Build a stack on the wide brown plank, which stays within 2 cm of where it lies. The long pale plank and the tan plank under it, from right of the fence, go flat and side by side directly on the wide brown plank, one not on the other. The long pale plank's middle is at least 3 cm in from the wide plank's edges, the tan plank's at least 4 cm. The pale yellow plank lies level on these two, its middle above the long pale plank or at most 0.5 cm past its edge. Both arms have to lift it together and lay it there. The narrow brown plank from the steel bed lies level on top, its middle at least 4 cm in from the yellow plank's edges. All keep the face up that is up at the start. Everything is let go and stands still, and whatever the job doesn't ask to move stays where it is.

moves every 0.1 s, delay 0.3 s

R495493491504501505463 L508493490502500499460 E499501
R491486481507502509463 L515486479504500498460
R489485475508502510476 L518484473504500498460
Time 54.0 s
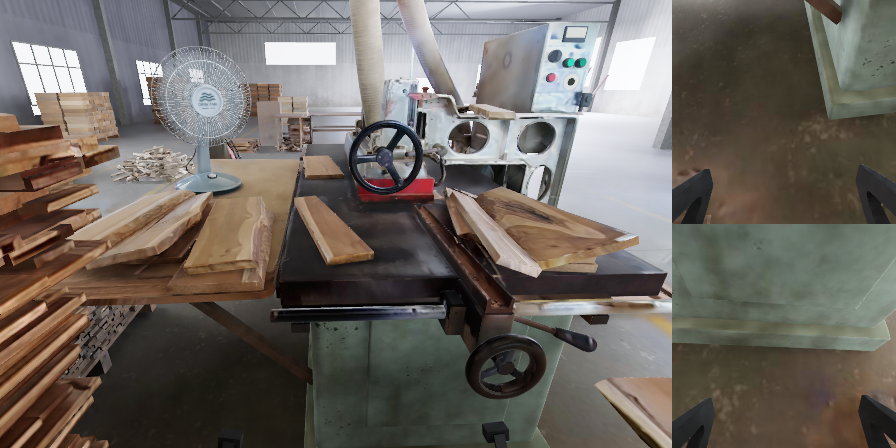C521 R580685368505561579599488503089e574657215 L443686368495560580599513496089e449657214 E500522

R485490472507502511500 L521489470503500498460
R485486474507502512500 L520486471504500498461
R489486475507502511500 L518485474504500498476
R487481474509502512500 L520482472505500498500
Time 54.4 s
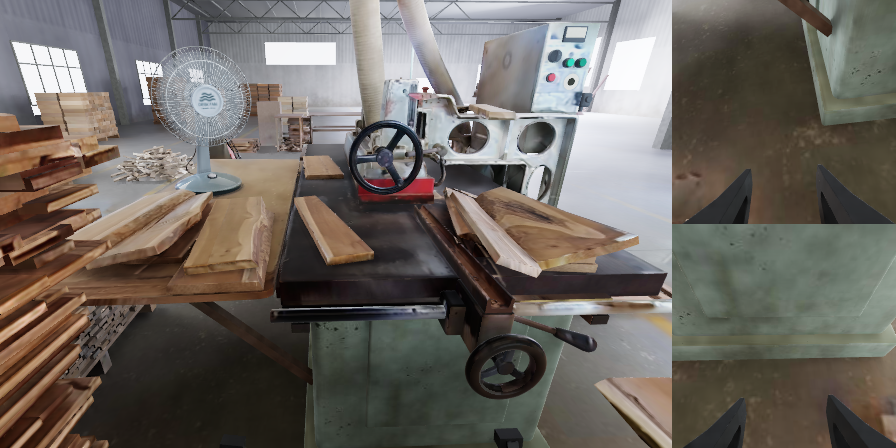C521 R576678361499551586600504499051e568657206 L451679359497555584599511496014e452656205 E500522

R486477471511503514500e488493462 L522477469506500498500
R487473472512504516500e489492463 L521472469506501497500
R489473474511503515500 L518472472506501497500
R493470481511503515500 L512469479507500497500
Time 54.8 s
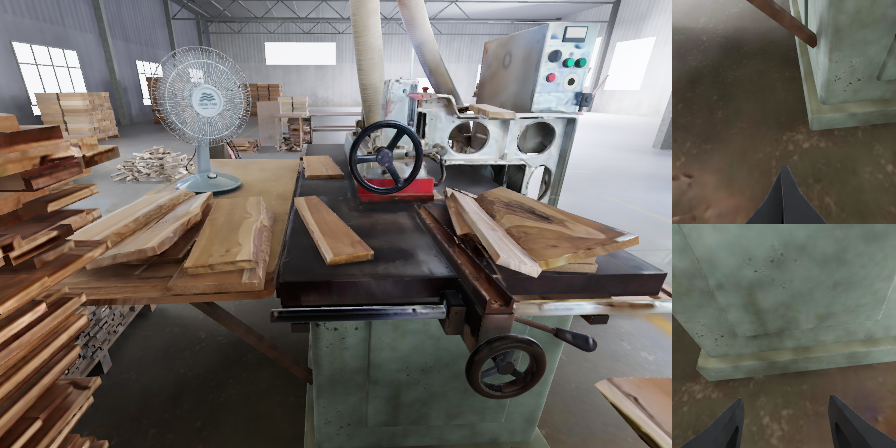C521 R572669353494539592598521498052e562655196 L458671350498548588599509497000e455655194 E500522

R492465485512503516500 L508467484507499497500
R493463490512504517500e499495484 L506465489506500497500e497496487
R496461492512504516500e508497486 L506463491506500497500e494497492
R499463492511502514500 L503461493507501498500
